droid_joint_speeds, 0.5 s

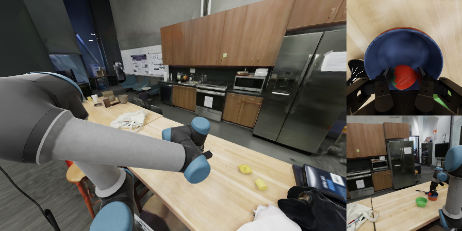R joints -222 -99 131 -119 -75 83, 398 -90 58, 15 22 -96, -82 57 0, 44. Camera -36 -260 576, 77 46 -44, 50 -87 -5

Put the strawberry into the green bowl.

[-0.04, -0.09, -0.09, 0.19, 0.00, -0.04, 0.96]
